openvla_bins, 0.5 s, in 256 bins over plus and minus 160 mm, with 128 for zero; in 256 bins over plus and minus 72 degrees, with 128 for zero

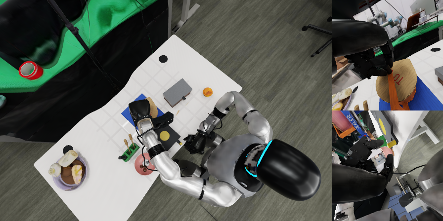R 108 183 865, -74 11 66, 2 99 -14, 31, tips -9 66 128, 0 108 126, -44 51 62. L -108 7 751, -15 19 97, -1 98 -20, 14, tips -14 -76 124, -12 -100 123, -52 -48 59. Camera 950, 0 -24 -97

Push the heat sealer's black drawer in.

129 129 128 128 128 128 95 128 128 128 128 128 128 128 128 128 128 128 128 128 128 128 97 128 132 129 127 125 129 128 128 128
